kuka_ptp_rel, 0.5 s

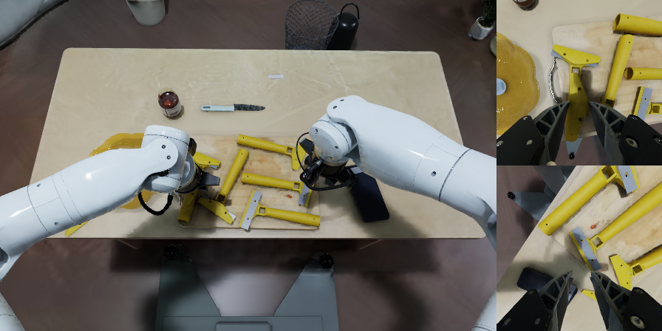R joints 8 -56 -31 -85 7 2 65, 451 -164 87, 0 -6 -100, 69 72 -4, 27. L joints 21 -39 -4 -106 -145 36 70, 408 147 81, 17 -6 -98, -8 -100 4, 30. Camera 154 11 851, 38 1 -93, 6 -100 2

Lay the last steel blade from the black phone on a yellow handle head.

R: PTP_REL {A1 -3.79, A2 3.47, A3 2.36, A4 8.69, A5 0.22, A6 -2.43, A7 0.02}
R: GRIP(26.8)
L: PTP_REL {A1 0.07, A2 -5.94, A3 0.63, A4 -1.41, A5 -0.52, A6 -2.51, A7 2.02}
L: GRIP(25.5)
